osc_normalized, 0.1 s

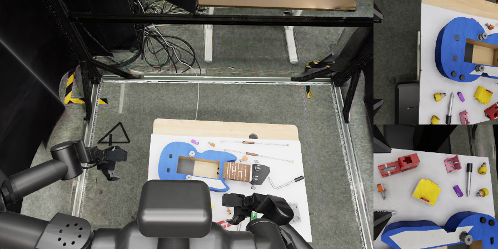R 130 -221 132, -9 44 -89, 99 -5 -13, 87. L 302 260 192, 0 -42 -91, -100 0 0, 107. Camera 59 -16 1364, 36 -1 -93, 3 -100 2

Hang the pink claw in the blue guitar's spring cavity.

[-0.061, 0.150, -0.066, 0.083, -0.032, 0.063, -0.57, 0.000, 0.000, 0.000, 0.000, 0.000, 0.000, -1.00]
